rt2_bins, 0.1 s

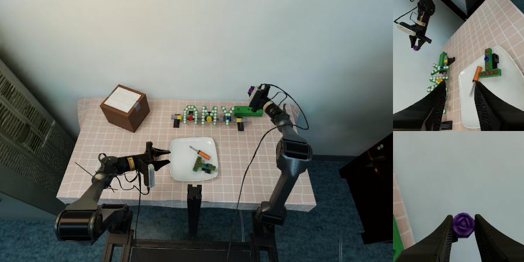R 560 -275 227, 90 39 -20, 33 -29 90, 26. L 205 109 208, 38 -87 -32, -64 0 -77, 34. Camera -190 -1 1019, 54 -1 -84, 1 -100 2

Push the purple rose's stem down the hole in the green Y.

0 116 140 113 131 139 140 194 128 128 128 128 128 128 166
